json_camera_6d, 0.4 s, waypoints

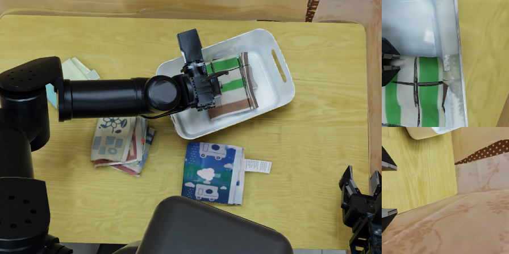R 368 105 977, 16 -70 70, 98 20 -2, 51. L 39 -90 1146, 11 -1 99, 96 -25 -11, 9. Camera 1168, 0 -16 -99
{"right": {"position": [0.368, 0.105, 0.977], "rotation": [0.126, -0.686, -0.717, 0.978, 0.205, -0.025], "gripper": 0.051}, "left": {"position": [0.039, -0.090, 1.146], "rotation": [-0.246, -0.969, 0.014, 0.963, -0.246, -0.112], "gripper": 0.009}}

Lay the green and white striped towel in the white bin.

{"right": {"position": [0.368, 0.105, 0.977], "rotation": [0.125, -0.686, -0.717, 0.979, 0.204, -0.024], "gripper": 0.050}, "left": {"position": [0.022, -0.080, 1.160], "rotation": [-0.243, -0.970, 0.020, 0.965, -0.244, -0.094], "gripper": 0.000}}
